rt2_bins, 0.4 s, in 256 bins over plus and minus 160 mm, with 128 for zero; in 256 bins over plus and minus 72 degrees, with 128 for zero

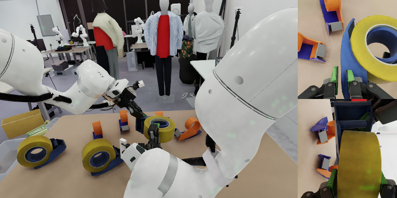R 437 -52 151, 98 -16 -7, 8 6 99, 58. L 536 3 156, 0 -66 -75, -97 -17 14, 12. Camera -93 -56 569, 89 5 -45, 2 -100 -7

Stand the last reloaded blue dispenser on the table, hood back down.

0 128 128 128 128 128 128 195 124 164 171 130 130 131 195
